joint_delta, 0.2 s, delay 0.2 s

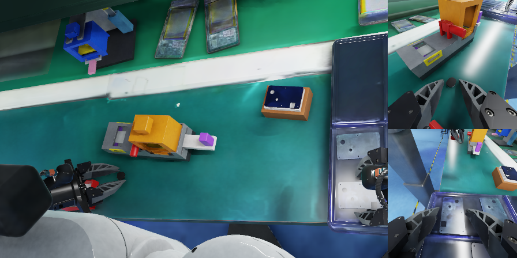R joints -10 4 -35 -114 26 -18 42, 209 -224 37, 0 71 -71, 100 6 6, 60. L joints 19 16 41 -110 -43 -19 -19, 222 309 9, 48 -57 -66, -77 -64 0, 31. Camera 19 -339 817, 32 48 -82, 17 -88 -45

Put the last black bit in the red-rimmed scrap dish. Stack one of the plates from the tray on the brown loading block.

R500498500502499495500443 L500501499500504503502469
